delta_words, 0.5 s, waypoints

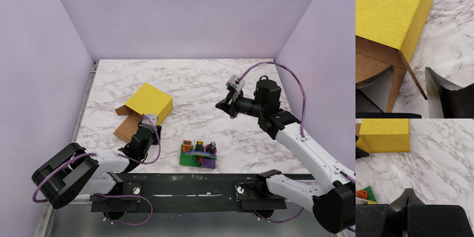R 165 620 402, -76 37 53, 57 0 82, 0. L -109 797 376, 23 40 89, 97 2 -26, 49. Camera 848, 0 88 48, 100 0 0

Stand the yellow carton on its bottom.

R right 1 tipaway 0 L right 14 up 1 away 18 tipaway 2 cw 4 open 1
